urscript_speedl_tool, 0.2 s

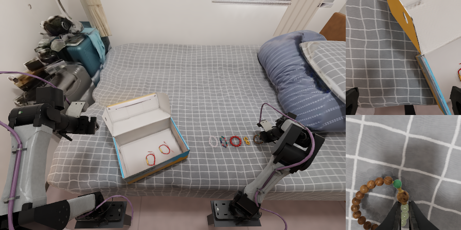R 559 775 451, 2 95 30, 97 -9 24, 7. L -360 513 347, 1 88 47, 100 0 0, 90. Camera 821, 1 78 63, 100 -1 0

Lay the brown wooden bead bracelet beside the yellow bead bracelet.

speedl(in_tool([-0.007, -0.004, 0.021, 0.04, -0.02, 0.00]), a=5) # right
rq_move(255) # right
speedl(in_tool([0.000, 0.000, 0.000, 0.00, 0.00, 0.00]), a=5) # left
rq_move(0) # left
